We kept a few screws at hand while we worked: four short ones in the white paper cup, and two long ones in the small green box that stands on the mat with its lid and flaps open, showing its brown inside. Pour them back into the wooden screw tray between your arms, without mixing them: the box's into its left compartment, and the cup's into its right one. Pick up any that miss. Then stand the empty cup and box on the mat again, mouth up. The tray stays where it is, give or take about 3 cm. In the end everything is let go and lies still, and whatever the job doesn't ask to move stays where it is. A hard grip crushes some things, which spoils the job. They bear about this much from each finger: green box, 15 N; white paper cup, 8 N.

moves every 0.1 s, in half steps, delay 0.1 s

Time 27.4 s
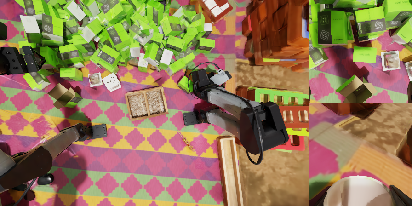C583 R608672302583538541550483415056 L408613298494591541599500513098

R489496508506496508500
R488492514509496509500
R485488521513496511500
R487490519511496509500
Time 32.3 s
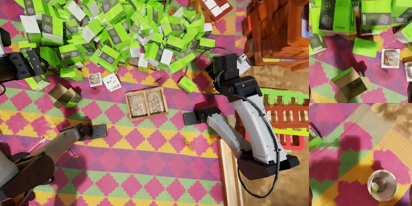C583 R592643305543576550573504431098 L410616291488592538595499532098

R473458527474446502500 L514534411496434498500
R472460526474444502500 L511540410494434499500
R476478515478456501500 L502530434494448499500
R476476515481454501500 L499538441499450498500
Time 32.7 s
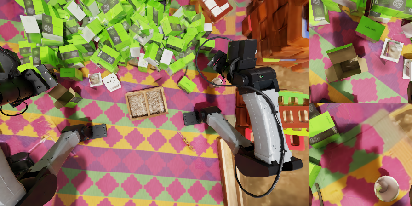C583 R589634310531581550586499448098 L415621278481593533584498554098

R476474515481452501500 L503550443502450499500
R482476516486462501500 L502544452501460502500
R481476518487462502500 L501548467504470502500
R481482514487462502500 L496560478504476502500
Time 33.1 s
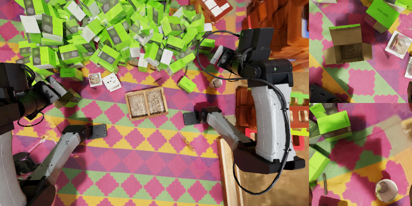C583 R587629312521584550593498464098 L418628271478592531574495567098

R482478516488462504500 L497574482502480503500
R481474518490460503500 L496576488502486503500
R481474518488460504500 L493574493502488503500
R481476518488460504500 L491576494501490504500
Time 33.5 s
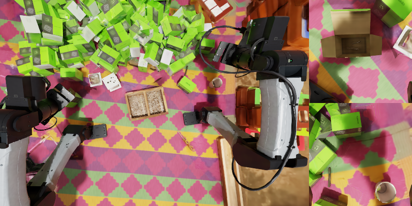C583 R586623315513586549598498478098 L419642267477593527570496571098

R484488512491468504500 L492548499501494504500
R481484511491464504500 L490536497499494506500
R481478514491460504500 L488530494499494506500
R483478517494464505500 L487528489497496507500
